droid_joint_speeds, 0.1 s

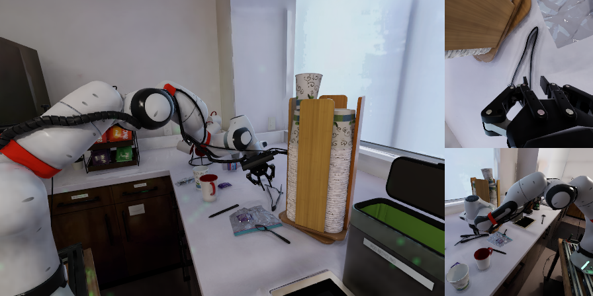R joints 16 54 -9 -72 -13 139 -32, 808 82 65, 27 -24 -93, -73 58 -36, 32. Camera 130 -562 511, 55 79 -27, 81 -58 -5

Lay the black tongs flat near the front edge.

[0.00, -0.01, 0.00, -0.04, 0.00, 0.05, 0.00, 0.63]
